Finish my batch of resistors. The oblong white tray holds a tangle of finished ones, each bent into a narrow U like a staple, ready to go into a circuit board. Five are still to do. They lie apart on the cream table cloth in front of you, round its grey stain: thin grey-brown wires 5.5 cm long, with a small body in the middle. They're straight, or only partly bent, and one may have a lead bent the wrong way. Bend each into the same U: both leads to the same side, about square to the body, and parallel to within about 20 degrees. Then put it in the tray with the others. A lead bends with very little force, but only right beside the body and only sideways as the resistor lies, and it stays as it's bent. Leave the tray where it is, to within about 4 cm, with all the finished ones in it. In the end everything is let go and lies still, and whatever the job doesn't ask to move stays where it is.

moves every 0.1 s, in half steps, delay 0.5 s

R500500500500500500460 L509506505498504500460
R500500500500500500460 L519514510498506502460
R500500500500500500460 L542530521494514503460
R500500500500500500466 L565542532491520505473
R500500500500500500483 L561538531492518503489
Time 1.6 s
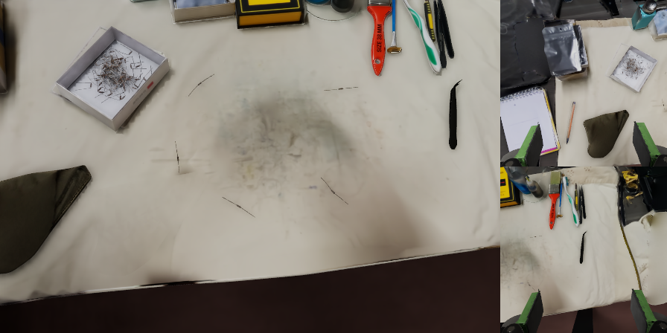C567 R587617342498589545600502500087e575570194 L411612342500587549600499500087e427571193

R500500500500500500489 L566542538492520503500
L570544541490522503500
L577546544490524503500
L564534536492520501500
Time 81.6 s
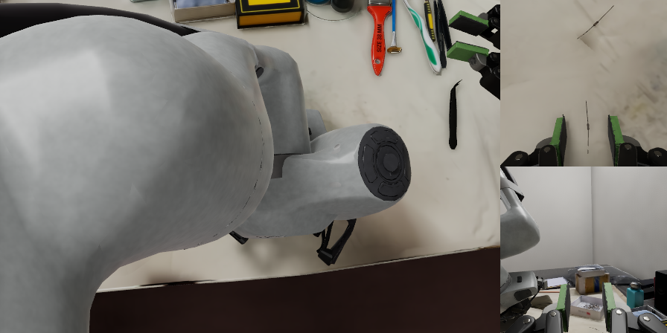C567 R561648357405472516517500599035e654614242 L500707327461589522555503584044e465556268

L498492496
L498492496
L498492496
L497494496
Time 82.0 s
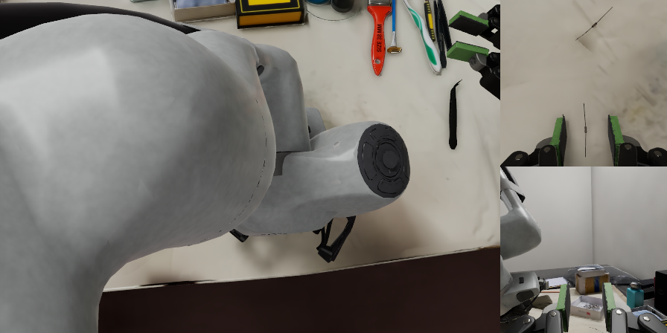C567 R561648357405472516517500599035e654614242 L499708327461589522554503584044e466557268

L495496495
L493498495
L493500495
L494500497
hold
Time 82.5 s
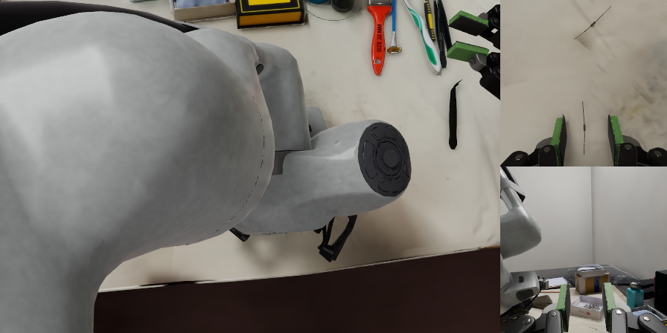C567 R561648357405472516517500599035e654614242 L500707327462590522554502584044e465556268

hold
hold
hold
L500504500500500500473
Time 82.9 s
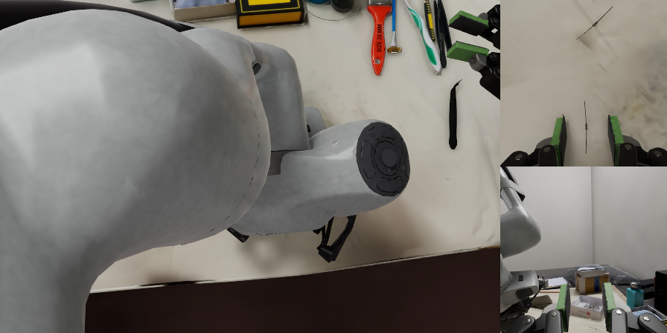C567 R561648357405472516517500599035e654614242 L499707327462590522554503584044e464556268

L500508500500500500473
L500510500500500500473
L500512500500500500489
L502512500
L502514502
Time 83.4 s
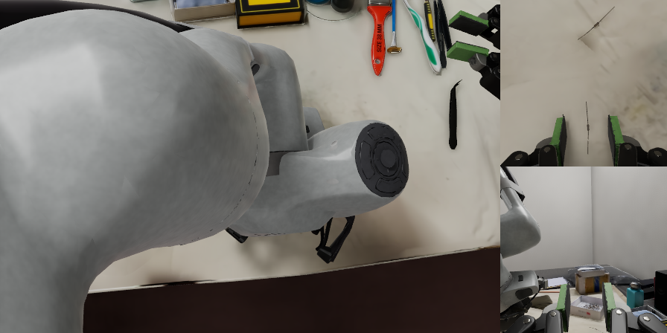C567 R561648357405472516517500599035e654614242 L499707327462590521554503584044e464556268

L504514502
L503516504
L503516504
L503518504
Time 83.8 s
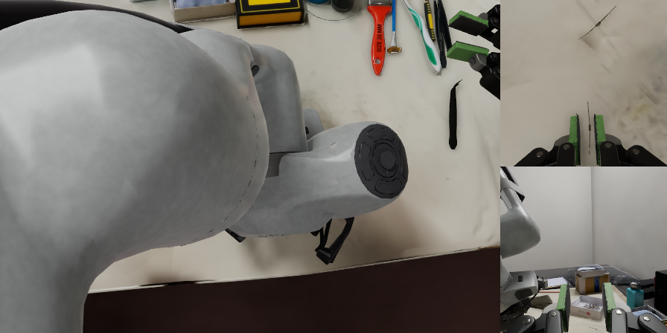C567 R561648357405472516517500599035e654614242 L499707326462590521554503584017e465556268

L503518504
L503518504
L503518504
L505516505
L505516505
L503514504
L503510504
L503506504
L503502504
L503502504
L503502504502498500486
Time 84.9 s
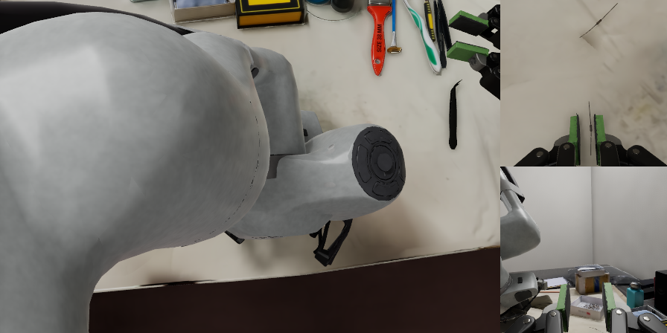C567 R561648357405472516517500599035e654614242 L499709326462590521555503584017e465556268

L504502502502498500486
L502504502502498500487
L502506500
L500506498
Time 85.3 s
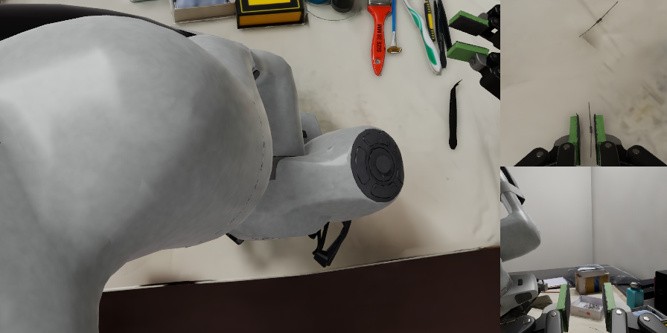C567 R561648357405472516517500599035e654614242 L499709326462590521555503584017e466557268

L500506498
L500506498
L500506498500500500490
L500506498
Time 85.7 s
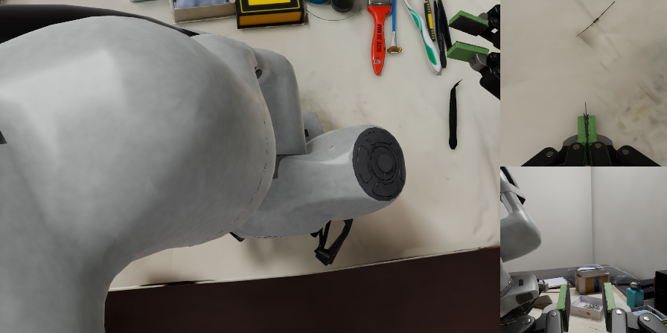C567 R561648357405472516517500599035e654614242 L499709327462590522554503584003e466557269

L500506498
L500498498
L500490498
L508470503500504498500
L515452508500510498499
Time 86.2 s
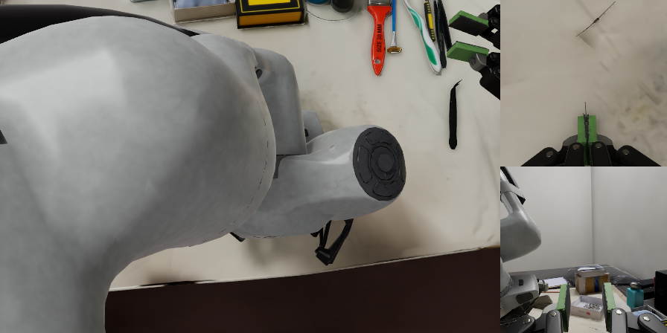C567 R561648357405472516517500599035e654614242 L499709327462590522554503584001e466557269

L532426520503522494499
L545402530505532491499
L550392534505540489499
L550392534506542487499
L546398536506544487499
L546406538506544487499
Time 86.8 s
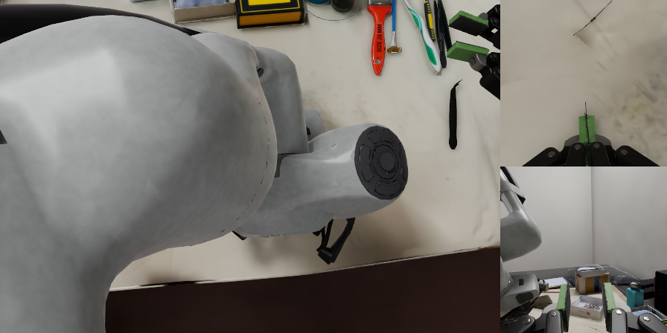C567 R561648357405472516517500599035e654614242 L502708328464590523556502583000e465556268

L544412539506542487499
L542416539508542487499
L542418539507542489499
L540418539507540489499
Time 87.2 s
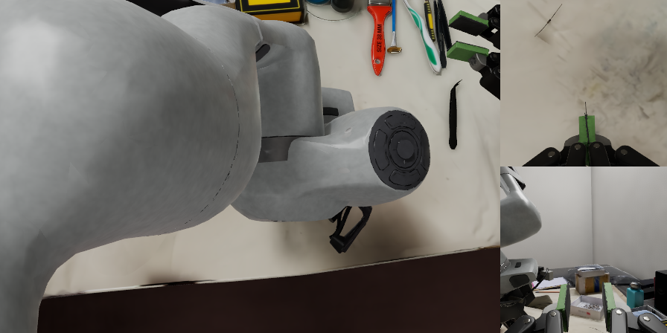C567 R561648357405472516517500599035e654614242 L513695334476592532572495569000e458553268

L540418537507540489499
L538420537507538489499
L536420537509538489499
L534422534509536491499
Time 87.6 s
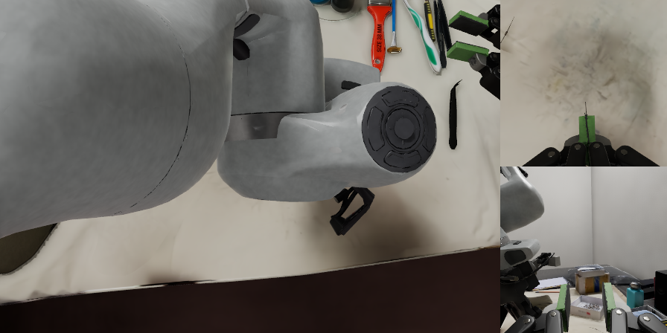C567 R561648357405472516517500599035e654614242 L521687339489592537583488555000e453551268

L532424532509536491499
L531426530509534491499
L531428530507534491499
L529428528507532491499
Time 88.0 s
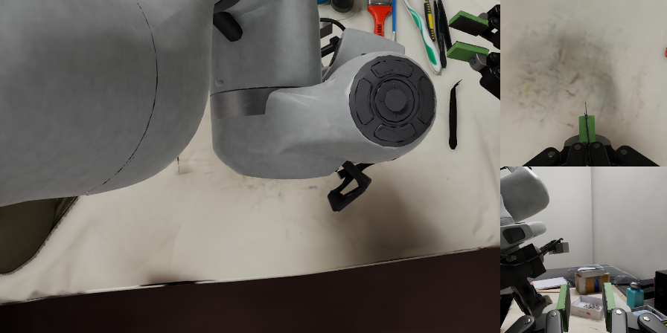C567 R561648357405472516517500599035e654614242 L528680343500592540589482541000e451550268

L529430526505530491499
L530432522505530491499
L530432520505530493499
L532432518505528493499
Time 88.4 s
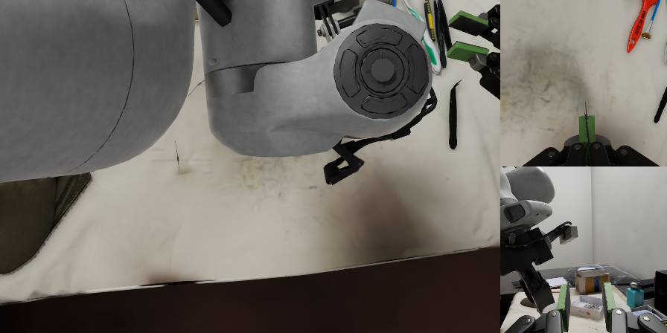C567 R561648357405472516517500599035e654614242 L535673348511590542594476526000e449549268

L538428519505530491499
L544426521505532489499
L548424522505534491499
L552426520507532491499
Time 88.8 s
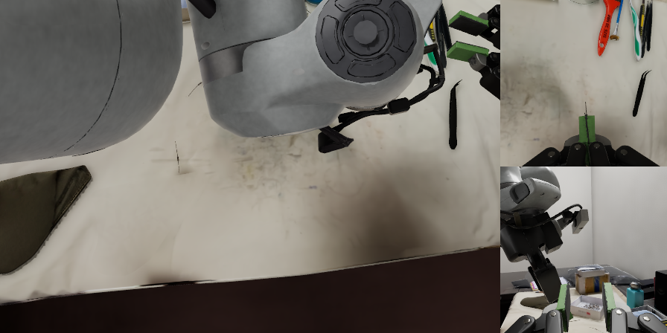C567 R561648357405472516517500599035e654614242 L540666353521588542595471512000e448549269

L557432515507528493499
L559438509507522495499
L548454504504514497499
L536468502502510500499
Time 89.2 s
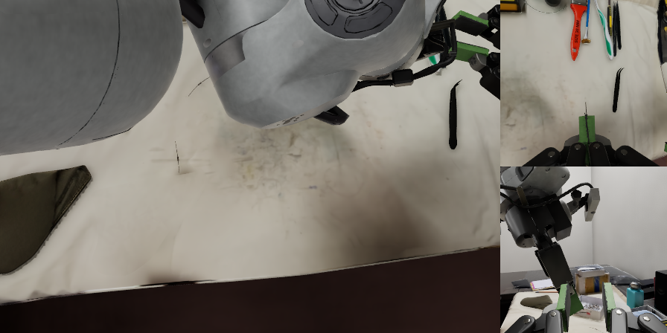C567 R561648357405472516517500599035e654614242 L547659356532586539594466498000e448549270

L524476501502506502499
L516480502502506502499
L512480501
L508482499
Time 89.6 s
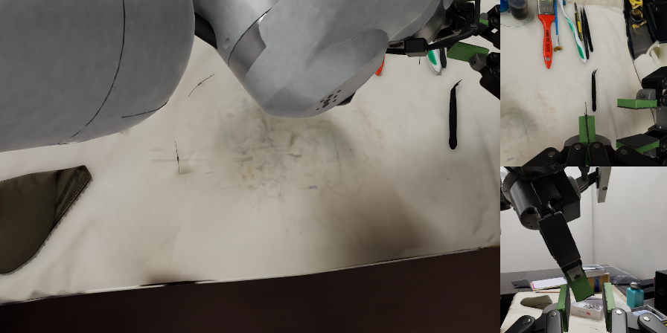C567 R561648357405472516517500599035e654614242 L555651358540583538592462487000e449549270

L504482498
L502484498
L500484498
L500484498
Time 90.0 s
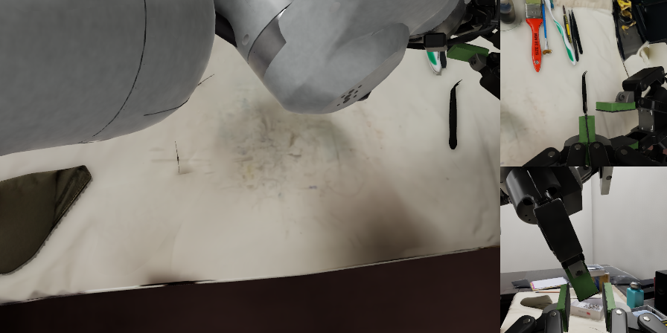C567 R561648357405472516517500599035e654614242 L559650358541583538591462486000e450550270

L500484498
L500484498
L498488498
L497490496
L495494495
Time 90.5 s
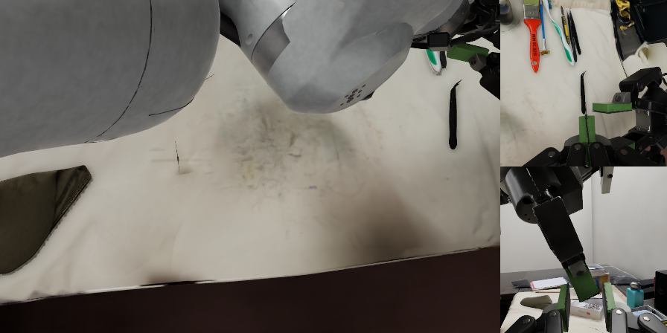C567 R561648357405472516517500599035e654614242 L559650358541583538591462485000e451550270

L495496495
L495496495
L495496495
L495498495
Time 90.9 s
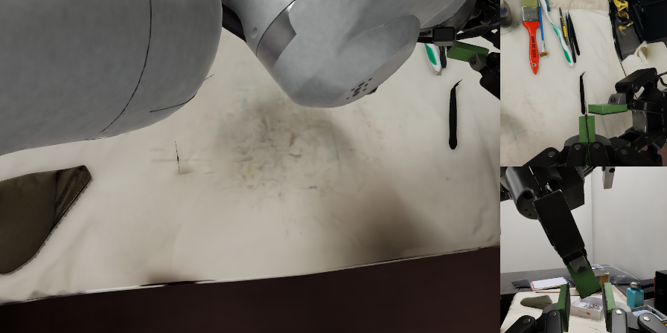C567 R561648357405472516517500599035e654614242 L560648358540583538591463484000e451550270

L495500495
L497502496
L496504498
L496502498
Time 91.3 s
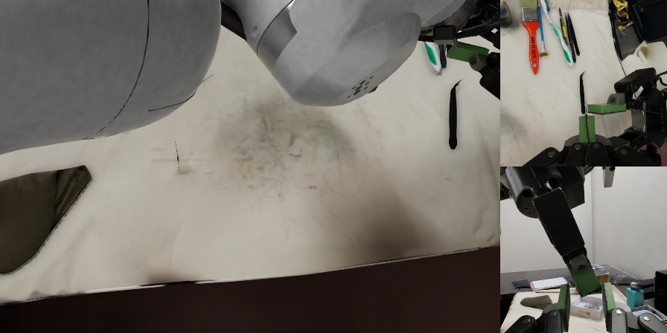C567 R561648357405472516517500599035e654614242 L560648358541583538591463484000e450550270

hold
hold
hold
hold
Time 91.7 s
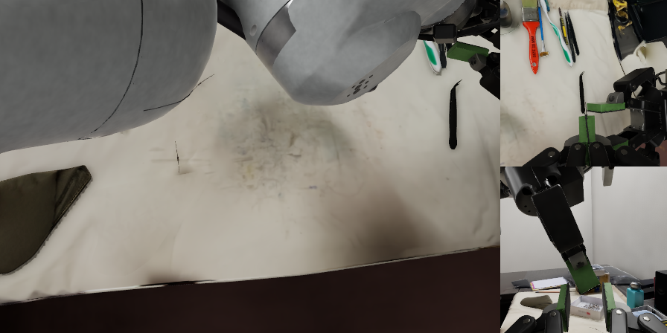C567 R561648357405472516517500599035e654614242 L560648358541583537591463484000e450550270

hold
hold
R494504501
R486506502
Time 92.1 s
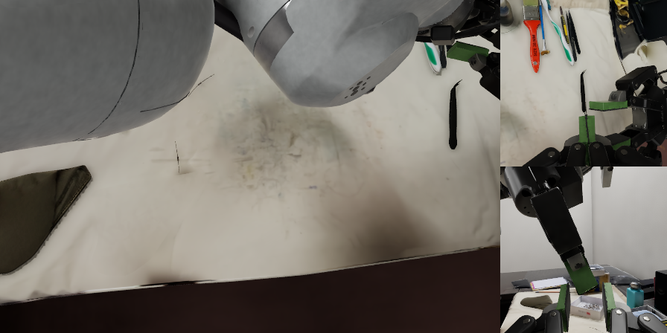C567 R561648357405472516517500599035e654614242 L559648358540584537591463484000e450550270

R479510504
R473512505
R469514506
R467514508
R475510507
R477508507
R477506509
R479504510
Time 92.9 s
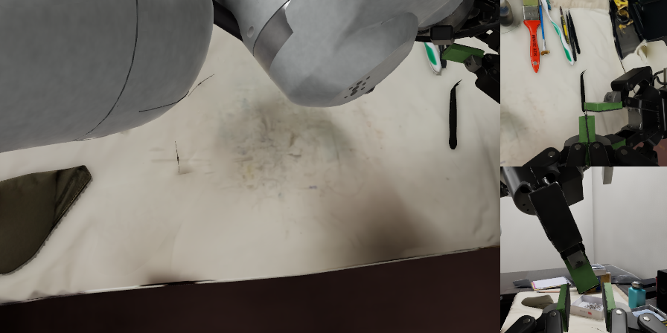C567 R559649357405473515516501599035e654614243 L559648358540584537591463484000e450550270

R477504507
R477504505
R479504504504504502500
R481502504504504502500
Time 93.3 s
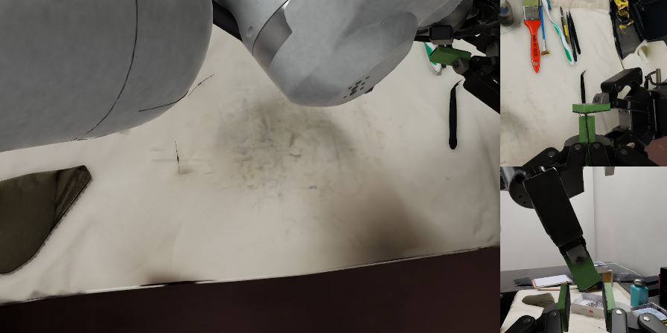C567 R556651357405474515515501599035e654614245 L559648358541583537591463484000e450550270

R485500506502504502500
R489500507
R491500507
R493498507502504504500
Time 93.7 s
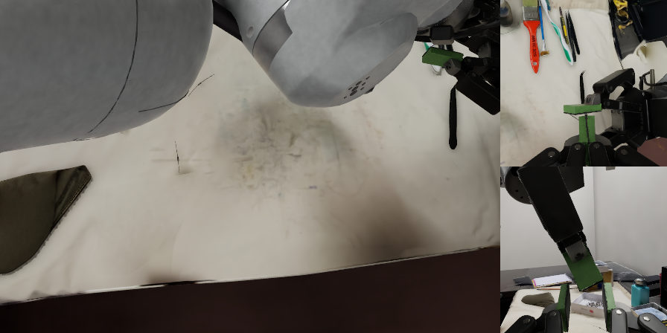C567 R554651357405474515515501599035e654615246 L559648358541583537591463484000e450550270

R493498507502504504500
R493498507
R495500505
R498500504
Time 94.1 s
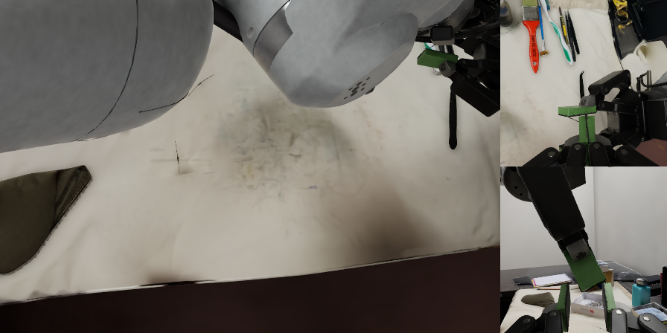C567 R553652357405474515515501599035e654616246 L559648358541583537591463484000e450550270

hold
hold
R502500500500500498475
R504500498500500498475
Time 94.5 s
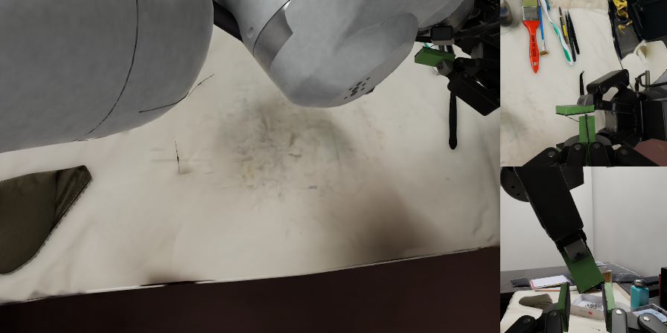C567 R552651357405473516517500599035e655617246 L559648358541583537591463484000e450550270

R504500498500500498476
R504500498500500498493
hold
hold
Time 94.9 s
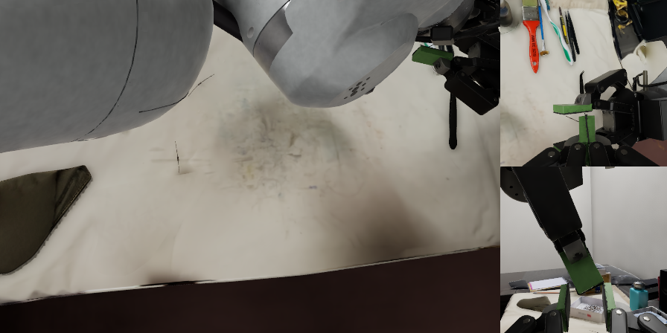C567 R552651358405472516517500599034e655618246 L559648358541583537591463484000e450550270

hold
hold
R502500500500500498534
R500500500500500498534
